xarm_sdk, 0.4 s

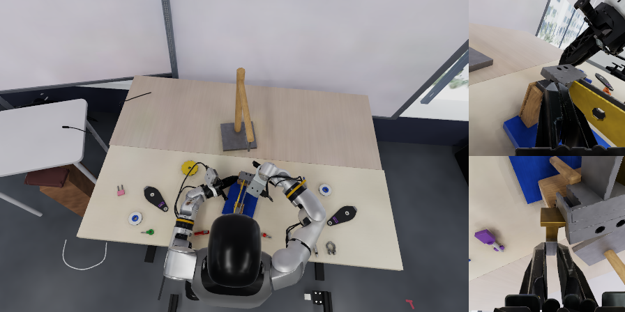R 367 -88 93, 39 3 -92, 42 88 21, 10. L 341 11 94, 53 -85 1, -80 -49 34, 0. Camera -91 8 1041, 49 1 -87, 7 -100 2
right.set_servo_cartesian([366.9, -88.1, 92.8, 166.9, 19.5, 150.2])
right.set_gripper_position(104)
left.set_servo_cartesian([340.7, 10.8, 94.4, 88.6, -69.9, 33.1])
left.set_gripper_position(0)

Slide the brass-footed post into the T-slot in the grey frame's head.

right.set_servo_cartesian([369.6, -78.4, 92.4, 176.5, 20.6, 162.2])
right.set_gripper_position(0)
left.set_servo_cartesian([339.9, 11.1, 91.9, 90.0, -69.9, 31.7])
